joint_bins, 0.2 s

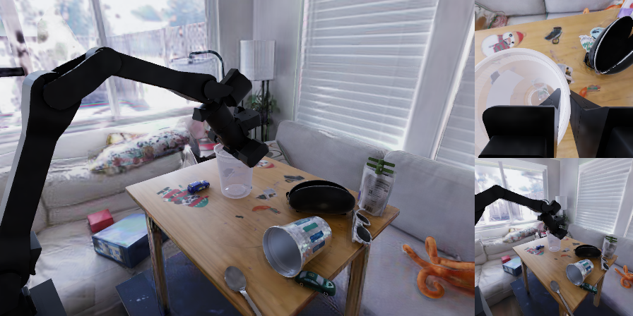R joints 0 117 99 -37 2 11, 528 -9 124, 57 -4 -82, -18 -98 -8, 4. Camera 60 -449 402, 64 66 -39, 71 -70 -1

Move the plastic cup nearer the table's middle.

128 128 137 119 128 128 0
